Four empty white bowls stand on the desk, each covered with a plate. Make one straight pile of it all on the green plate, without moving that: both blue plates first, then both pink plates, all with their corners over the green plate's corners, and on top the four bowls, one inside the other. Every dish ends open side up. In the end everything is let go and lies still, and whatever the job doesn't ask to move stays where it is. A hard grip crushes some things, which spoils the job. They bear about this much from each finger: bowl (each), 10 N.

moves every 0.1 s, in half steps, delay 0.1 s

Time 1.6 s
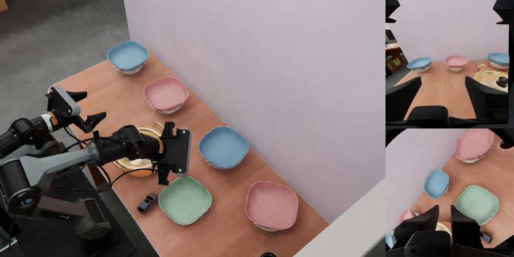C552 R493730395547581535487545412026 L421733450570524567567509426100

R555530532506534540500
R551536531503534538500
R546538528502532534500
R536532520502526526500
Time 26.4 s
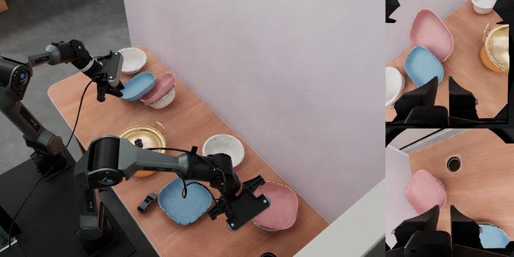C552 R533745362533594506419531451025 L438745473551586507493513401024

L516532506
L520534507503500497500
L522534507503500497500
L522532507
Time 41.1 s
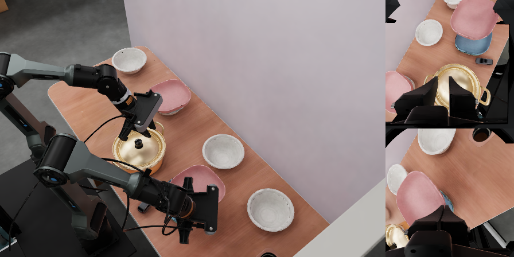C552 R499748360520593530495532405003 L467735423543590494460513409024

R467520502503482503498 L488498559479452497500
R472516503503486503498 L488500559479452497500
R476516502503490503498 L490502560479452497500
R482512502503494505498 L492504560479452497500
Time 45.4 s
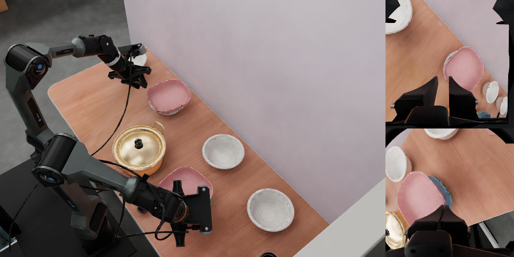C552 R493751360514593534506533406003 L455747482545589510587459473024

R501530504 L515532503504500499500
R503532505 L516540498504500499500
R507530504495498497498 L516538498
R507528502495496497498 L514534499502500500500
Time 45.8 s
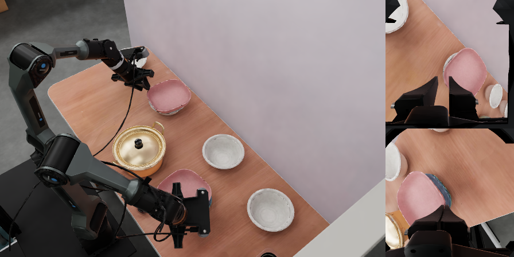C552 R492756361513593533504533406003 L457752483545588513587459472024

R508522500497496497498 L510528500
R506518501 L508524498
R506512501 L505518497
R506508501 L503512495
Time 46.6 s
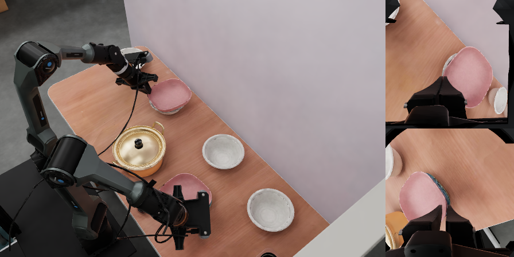C552 R492760361513594533505532405012 L459756484546588514587460471003

L497504495
L497504495
R499482494 L497488495
R495466487 L497472497
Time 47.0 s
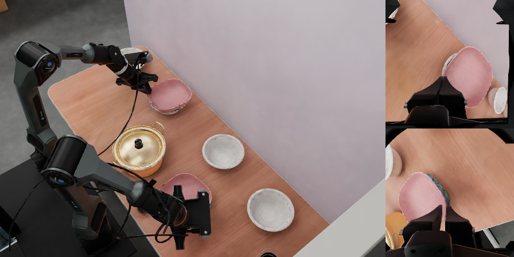C552 R493760362514594532505532405012 L460756484546588513587459471003

R491444482500498500514 L497444495
R489428474500500500514 L500416500
R491444480500500500508 L501426506
R493468487 L504448507505498497498
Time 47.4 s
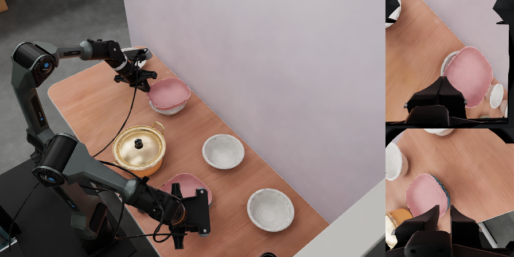C552 R492752359515593532507532405025 L459750482544589511587460471003

R496486493 L503472503
R499492494 L503480503
R501492494 L503480503
R501492494 L501480506
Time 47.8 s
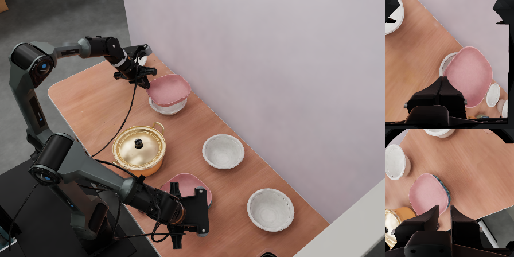C552 R491750359514593533506532406025 L459748483544589511587460472003

R501494494 L501482506
R501496496 L503488503
L500494502
hold
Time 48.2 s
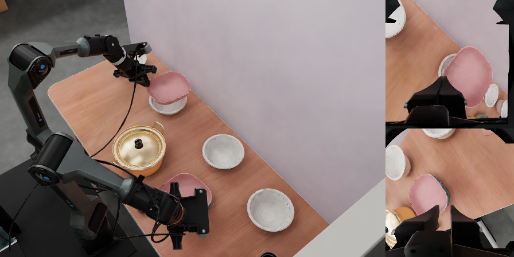C552 R491750358514594532506532405025 L459746483545588513587460471003

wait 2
R520496499500508500500 L507486486500508500498
R541494500502516501500 L513472470502516500498
R564494499502524501500 L521458450502526500498
R572498501505528503500 L526454438504532501498
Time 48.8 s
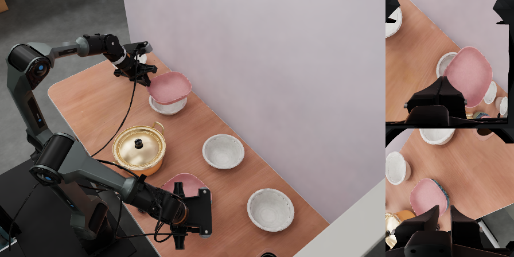C552 R496748357516593532500532405025 L461742480546588510585459466002

R581500501504532501500 L527458432504534501498
R584500500504532501500 L528462429504536501498
R586502499504534501500 L528468427502536501498
R586504499504532501500 L527470425503536503498
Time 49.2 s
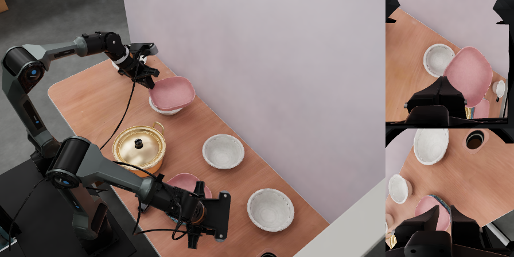C552 R507747357520593531485534407025 L465735470548588504578460452002

R584508498502532500500 L529476423503534503498
R582510498502532500500 L528480421504534501498
R578512499502530500500 L530486421504534501498
R574514498502528500500 L530490421504534501498
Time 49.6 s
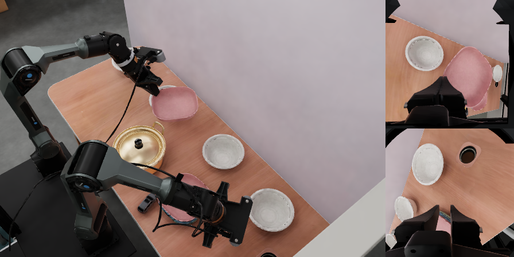C552 R522748357526592528466536413025 L471731455547588496566462436002

R568514500502526500500 L530496423504534501498
R564516501502524500500 L530500423502534501498
R558516500502520500500 L530506423502534501498
R554516501502518500500 L532514420502534501498
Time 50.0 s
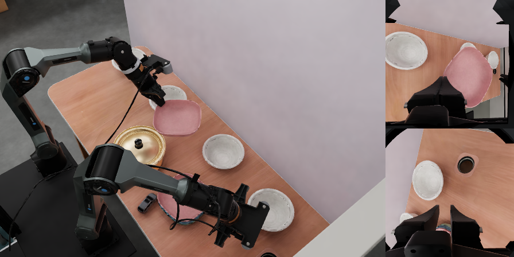C552 R532749356529592526454537419025 L476729443546588489553463424002

R548516501502516500500 L532524420503534503498
R544516502502516500500 L532528422503534503498
R537516501500514500500 L533530426503534503498
R533516502500512498500 L534532428504534501498
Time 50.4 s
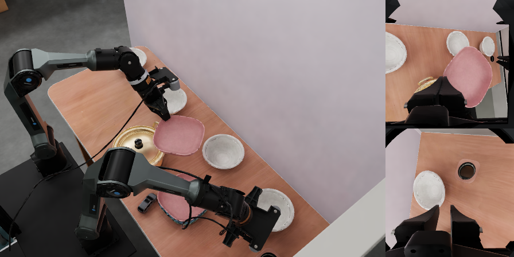C552 R538751356530592524447537424025 L480731431542589482540464416002

R528514504500510498500 L536534427504532501498
R525514502500508498500 L536538427502532500498
R517510504 L536540427502532500498
R513508503 L536542429502532500498
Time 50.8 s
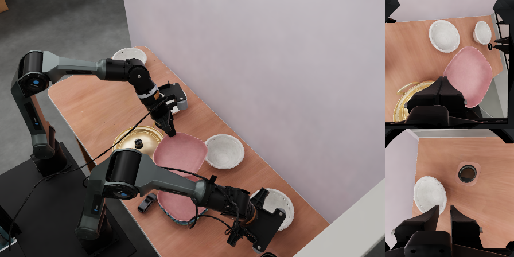C552 R541752356532592523443537427025 L485737417536590476522467408002

R509506502 L535542432502532500498
R507506502 L532540439502528500498
R505508505 L525534451500522500498
R505508505 L521530460500518500498
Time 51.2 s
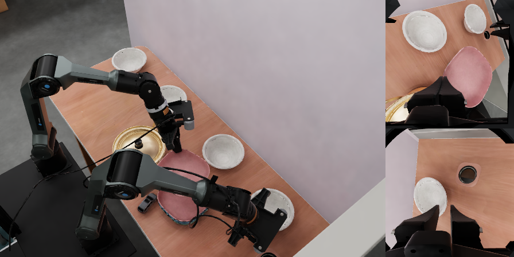C552 R542752356532592522442538427025 L489742408532591472508468405002

R505506503 L519526467500514498498
R502504501 L518524471500512498498
L515522476500510500498
L514520480498508500498
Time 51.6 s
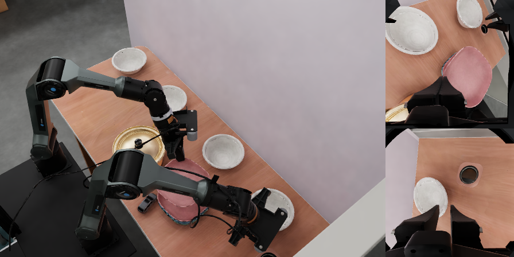C552 R542753356532592522443537427025 L491745403530591470500469405002

L511516485
L509516485498506500498
L508516484498506500498
L510518481500508500498
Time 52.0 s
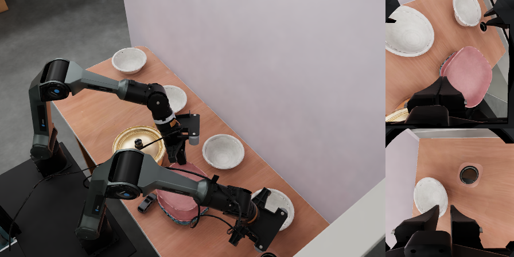C552 R542753356532592522443538427025 L492746401529591469497469405002

L508516484498506500498
L506514490
L505510495
L505510497
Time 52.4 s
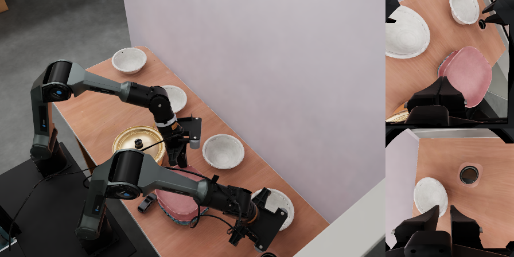C552 R542753356532592522443538427025 L492747399528591469494469405002

L505510497
L505508497
L503508497
L502504500
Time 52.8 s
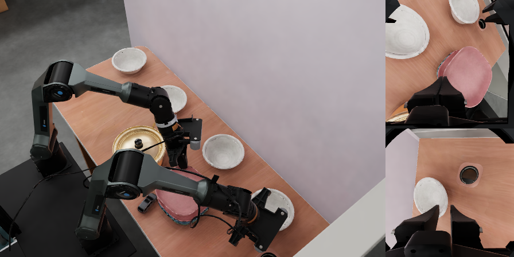C552 R542753356532592522443538427025 L493748399527591468494468405002

hold
hold
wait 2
R504512501 L501512504
R509522502501500498500 L501522506
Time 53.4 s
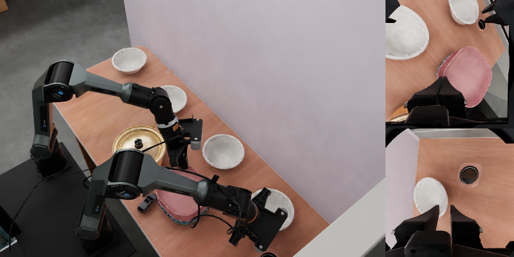C552 R542753356532592522443537427025 L493748399528590468493468405002

R513532503501498496500 L502532508502500501498
R514536505 L500536510
R512536507501500496500 L500536510
R511534510 L500534508
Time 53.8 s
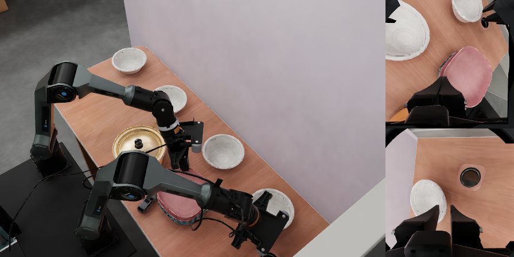C552 R545758356534592521444538426025 L494753399528591468493469405002

R509528510 L499528506
R506522509 L499522502
R502516508 L497514503
R499510506 L497510503
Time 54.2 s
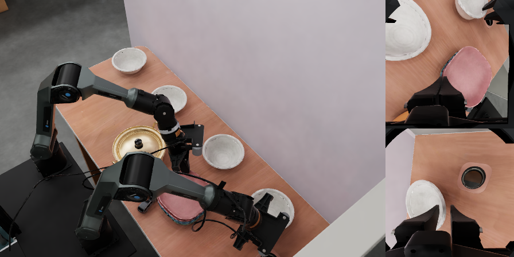C552 R546762357535591521445538426025 L494757400528591468493469405002

R499506504502500500483 L497506503500500502514
R499506504502500500483 L497506503500500502509
R497504505502500501492 L497504503500500502505
R497504503 L497504503
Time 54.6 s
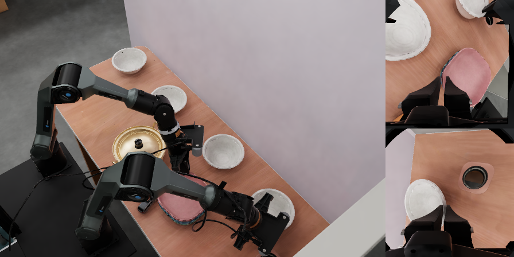C552 R547762357535591521445539426009 L494757400528591468493469405012

R497504503 L497504503
R496504501 L497504503
R496504501 L496504501
R496482501 L491486506
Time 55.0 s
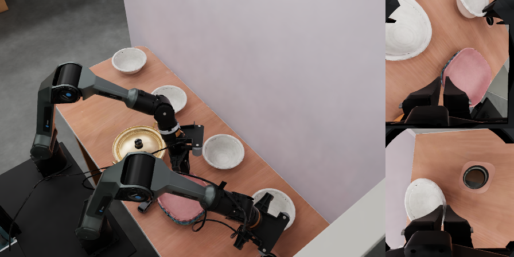C552 R546762358535591522445539426008 L494757400527591468493469405011

R496460501 L486470512
R498424500 L480446519500500500514
R503388497 L475426523500500498514
R509404494497500495500 L484440518500500498508
R507438494497500495500 L492462510
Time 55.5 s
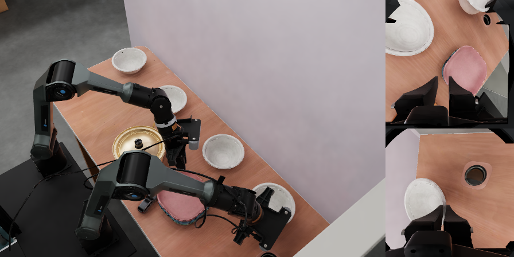C552 R546752359533591524444539427008 L491750403527591468493468405025

R502470493 L497480503
R502482493 L498486500
R505482495 L500486500
R504482493 L500486500
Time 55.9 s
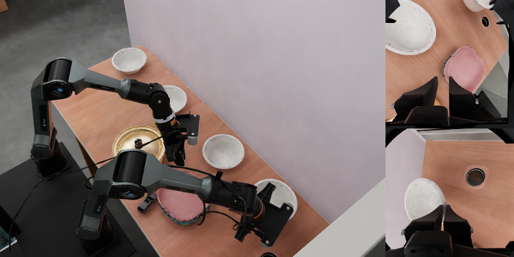C552 R546750359533592523444539426008 L491749404526591467493468405025

R505484495 L500488500
R503488497 L500492500
R501492498 L500496500
R500496498
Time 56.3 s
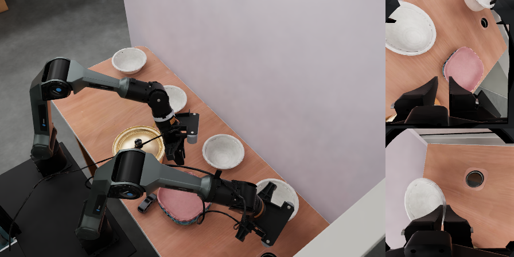C552 R546749358534591522445539426008 L491748404527591468493468405025

hold
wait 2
R480492503500498500500 L490488517500490500500
R460484506500496500500 L479478534498480500500
R438480509500492500500 L468470553494468501500
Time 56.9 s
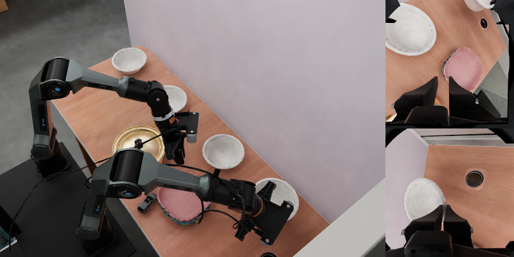C552 R545747358535591522445539426008 L490746405528591468494469405025

R427482512498488500500 L460472565493462504500
R419486514498488500500 L455476571493460506500
R417488514500488500500 L454478571491458506500
R416492517500488500500 L452482572491460504500
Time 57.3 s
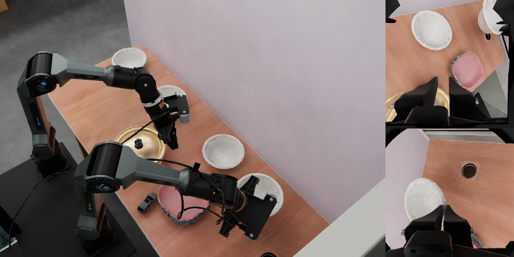C552 R533743359534591522449538423008 L485740415534590472514466407025

R418494518500486500500 L452486573491460504500
R418498518500488500500 L452490572491460504500
R418500518500488500500 L454492571491458504500
R418504518502488501500 L454496571491460504500
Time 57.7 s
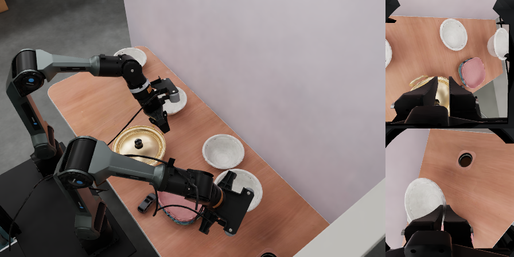C552 R518740361533591524455537419008 L476736429540589479538463415025

R418506520502486500500 L452500572491460504500
R422510519500486502500 L452502572491460504500
R424512517500488502500 L451504570488460503500
R430514517500490502500 L451508570488458503500
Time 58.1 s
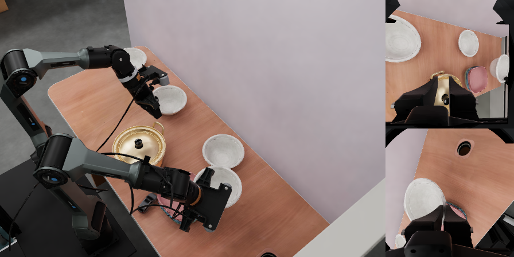C552 R506740363532591525460537416008 L469735442543589485556461427025

R434516516500490502500 L453510569488460503500
R440516517502490501500 L453512569488460503500
R444516516502490501500 L454512571490460502500
R450516516502490501500 L453516569490460502500
